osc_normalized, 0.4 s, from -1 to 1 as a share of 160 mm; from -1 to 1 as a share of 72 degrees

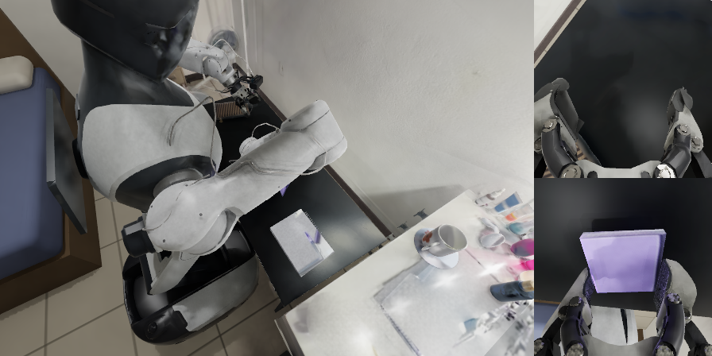R 240 -24 -1, -1 -1 -100, 20 -98 1, 70. L 401 321 138, 42 -49 -76, -77 -64 -1, 95. Camera 39 -447 787, 29 49 -82, 87 -49 1

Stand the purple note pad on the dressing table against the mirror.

[0.023, -0.501, 0.253, 0.001, -0.039, -0.159, -0.05, 0.000, 0.000, 0.000, 0.000, 0.000, 0.000, -0.58]
